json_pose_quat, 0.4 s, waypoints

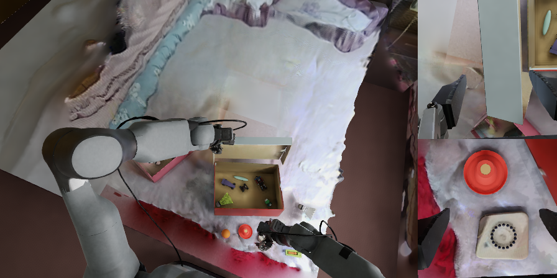R 323 -132 79, 2 32 -95, 100 -10 -1, 91. L 567 156 345, 44 -9 -89, -86 -33 -39, 65. Camera 120 29 1289, 41 17 -90, 38 -93 0
{"right": {"position": [0.323, -0.132, 0.079], "rotation": [0.114, -0.732, -0.662, -0.119], "gripper": 0.091}, "left": {"position": [0.567, 0.156, 0.345], "rotation": [0.095, -0.788, 0.571, -0.209], "gripper": 0.065}}

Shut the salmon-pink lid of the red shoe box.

{"right": {"position": [0.319, -0.107, 0.078], "rotation": [0.126, -0.743, -0.642, -0.144], "gripper": 0.092}, "left": {"gripper": 0.064}}
